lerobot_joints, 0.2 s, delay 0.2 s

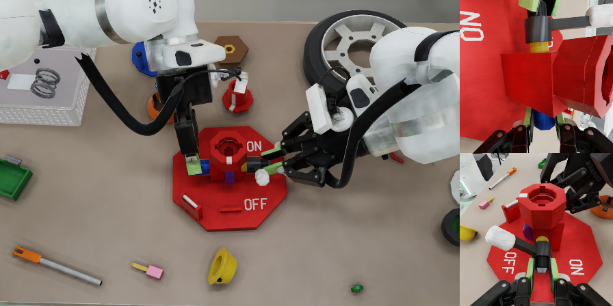R joints 36 6 -15 -141 86 123 -138, 401 -63 56, -9 87 -49, 100 8 -4, 20. L joints -2 34 -28 -96 -16 91 58, 394 67 52, -73 -17 -67, -67 -5 74, 27. Camera -13 -8 861, 47 2 -88, 2 -100 -1
{"right_j1.pos": 36.1, "right_j2.pos": 5.9, "right_j3.pos": -14.8, "right_j4.pos": -141.0, "right_j5.pos": 85.9, "right_j6.pos": 122.8, "right_j7.pos": -137.8, "right_grip.pos": 24, "left_j1.pos": -2.5, "left_j2.pos": 33.7, "left_j3.pos": -28.5, "left_j4.pos": -95.9, "left_j5.pos": -16.0, "left_j6.pos": 90.6, "left_j7.pos": 58.3, "left_grip.pos": 32}

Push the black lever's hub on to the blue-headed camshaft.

{"right_j1.pos": 36.4, "right_j2.pos": 6.2, "right_j3.pos": -14.6, "right_j4.pos": -140.7, "right_j5.pos": 86.4, "right_j6.pos": 122.8, "right_j7.pos": -137.6, "right_grip.pos": 0, "left_j1.pos": -2.5, "left_j2.pos": 33.7, "left_j3.pos": -28.5, "left_j4.pos": -95.9, "left_j5.pos": -16.0, "left_j6.pos": 90.6, "left_j7.pos": 58.3, "left_grip.pos": 0}
